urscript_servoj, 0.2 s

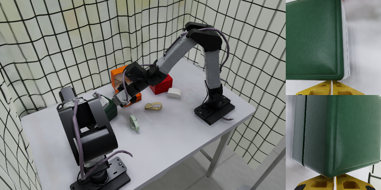R joints 55 106 52 13 -1 -65, 265 79 69, 42 64 -64, 69 24 68, 0. L joints -7 63 26 -25 31 63, 222 200 73, 34 -55 -77, -94 -28 -21, 0. Camera -374 388 750, 59 -43 -68, -59 -81 0
servoj([0.9648, 1.8502, 0.9135, 0.2329, -0.0166, -1.1294]) # right
rq_move(255) # right
servoj([-0.1246, 1.0961, 0.4482, -0.4405, 0.5355, 1.1024]) # left
rq_move(255) # left

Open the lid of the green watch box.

servoj([0.9199, 1.8235, 1.1011, -0.0399, -0.1313, -1.0938]) # right
servoj([-0.0541, 1.2088, 0.6529, -0.6048, 0.6333, 1.1506]) # left
